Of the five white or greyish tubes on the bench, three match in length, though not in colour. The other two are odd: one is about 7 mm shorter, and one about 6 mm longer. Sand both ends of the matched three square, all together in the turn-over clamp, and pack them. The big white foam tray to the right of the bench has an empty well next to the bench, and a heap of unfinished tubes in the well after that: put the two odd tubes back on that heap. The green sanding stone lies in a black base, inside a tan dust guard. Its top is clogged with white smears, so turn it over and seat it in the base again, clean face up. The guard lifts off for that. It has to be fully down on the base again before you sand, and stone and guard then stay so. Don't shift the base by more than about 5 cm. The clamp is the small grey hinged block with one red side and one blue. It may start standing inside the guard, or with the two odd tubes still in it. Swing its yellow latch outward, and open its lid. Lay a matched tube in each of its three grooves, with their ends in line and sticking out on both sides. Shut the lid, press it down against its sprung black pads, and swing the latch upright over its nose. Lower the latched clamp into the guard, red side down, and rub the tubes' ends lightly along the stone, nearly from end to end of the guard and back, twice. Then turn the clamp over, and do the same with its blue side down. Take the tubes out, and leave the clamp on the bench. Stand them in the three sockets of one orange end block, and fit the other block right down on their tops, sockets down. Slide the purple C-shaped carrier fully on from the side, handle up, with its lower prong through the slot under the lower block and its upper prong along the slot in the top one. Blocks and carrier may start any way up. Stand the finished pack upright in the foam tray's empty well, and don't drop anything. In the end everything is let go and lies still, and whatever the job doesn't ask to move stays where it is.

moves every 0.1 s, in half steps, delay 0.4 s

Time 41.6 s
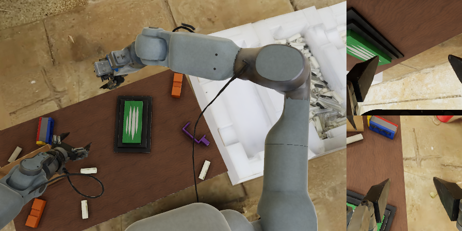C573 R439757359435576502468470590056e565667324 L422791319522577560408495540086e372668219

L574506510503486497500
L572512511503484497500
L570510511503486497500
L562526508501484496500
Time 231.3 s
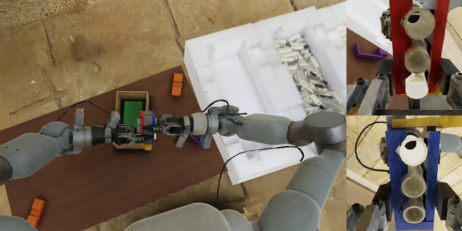C573 R476763322403477492522430433041e609718299 L485771317597522509522430432041e390682262

R501504496
R501504498
R519510499 L487498500498498501490
R537514501 L473496500496498505490
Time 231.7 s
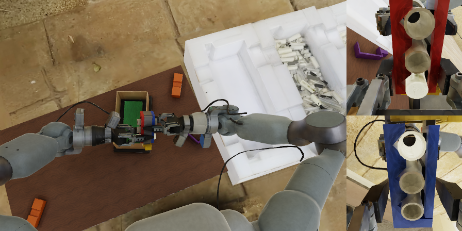C573 R476763323403477492523430432056e609718299 L485772317597522509522430432041e390681262

R549520504 L469504505492492519490
R549520504 L476512511489486530490
R540514491 L480514513486486533490
R533512481 L474516511485484535490
R526510475 L478514510486486533490
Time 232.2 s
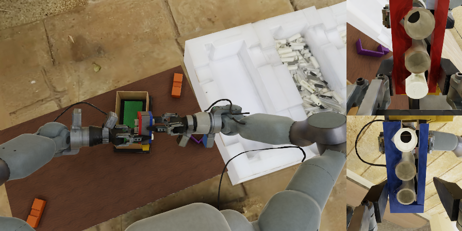C573 R480763323403476492523431432056e610718298 L483772317596526510526429435041e389679261

R524510476 L484510504486488531490
R522510475 L483514507486486533490e508452494
R520510475 L483512507486486533490e511456497
R516508474 L485508508486488531490
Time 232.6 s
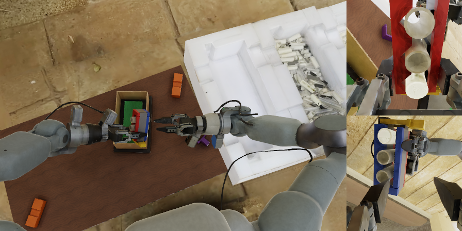C573 R487765322403476492523431432057e614716296 L478776320585550516550432446041e389667259

R513506470e516502480 L484508510488488532490
R511506472e516504480 L484510510488488534490
R509504478 L483512507486488533490
R508504481 L484512510486488533490
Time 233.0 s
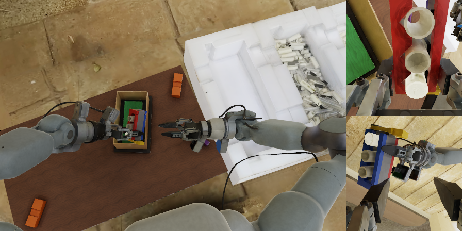C573 R492766318403476492523430432057e617715293 L473780321567573517573442462041e392656259

R508504481 L480512513488488534490
R508506481 L481510513488488534490
R507506483 L478512516488488534490
R504508487 L480510517489490530490
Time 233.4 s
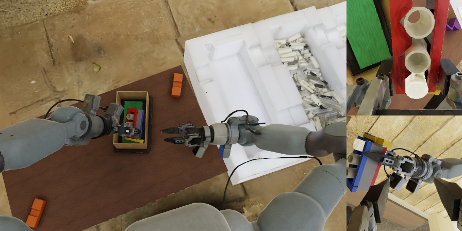C573 R493766313403476492523430432057e619715291 L469784323545588514588459476041e401649265

R503508490 L481508515490490526490e528508525
R505506491 L483506514494492521490e507520517
R504506493 L497504510497496510490
R504508495 L494504507497496510490
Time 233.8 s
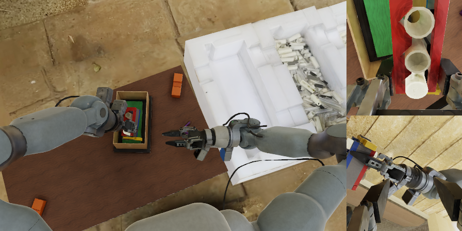C573 R494765311403476492523431432057e620715290 L466787324525596508596476487041e411645272

R502508494 L489504507494494513490e497524511
R502508494 L487506509493494515490e492534512
R502506494 L493508508494494513490
R502506494 L493506508496496513490
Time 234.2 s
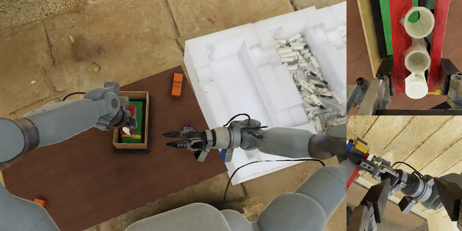C573 R495765310403476492523430432057e621714290 L463788326512599504599489494041e415648276

R501506496 L500502506e463554497
R503508497 L505500504e480524496
R503508497
R503508497 L497498503
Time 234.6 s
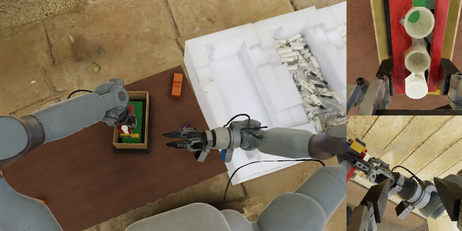C573 R494765310403476492523430432057e621714290 L461789327501600500600499497041e414653277

R501506496 L495500503
R501506496 L495500503
R502506499 L496500501
R502504499 L496498501
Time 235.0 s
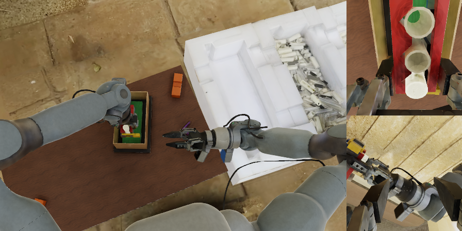C573 R494766310403476492523430432057e621714289 L462790327501600500600499498041e410659277

R501504498 L498498501
R501504498
R501504498
R501504498
R501504498
R502504499
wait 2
Le481524494
Le464548487
L502504499e459562484
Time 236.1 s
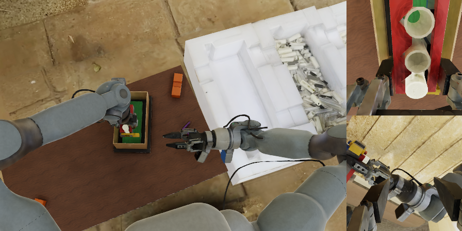C573 R495766310403476492523430432057e621715289 L461790327500600500600500498041e409661277

L507504498e463564485
L506502500e467566484
L506502500e470566483
L504502499e474568482
L505502497e479570481
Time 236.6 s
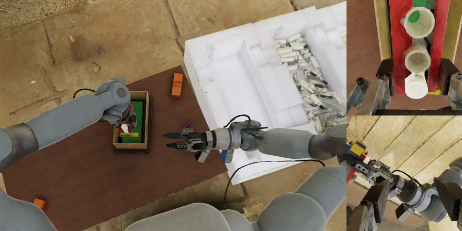C573 R495766310403477492523430432057e621714289 L460790327499600500600501498041e403669274

L507502498e482568482
L507502498
L507502498
hold
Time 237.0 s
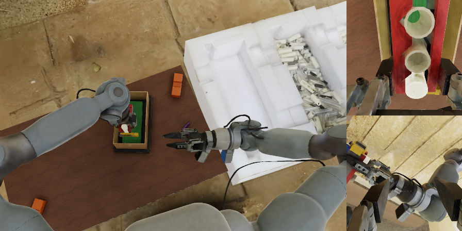C573 R495766310403477492523430432057e621714289 L460789327499600500600501498041e398682271

hold
hold
L500526500
L501546498
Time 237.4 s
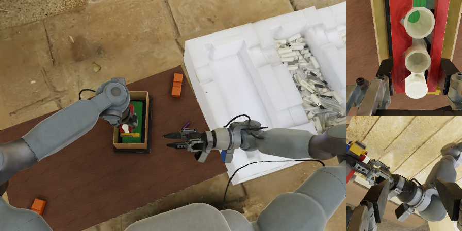C573 R495766310403477492523430432057e621714289 L461790327500600500600500498041e397688270

L502552494e514494515
L504532495e516472517
L494520500
L496520501
L500526494e511484512
L502524492e514476515
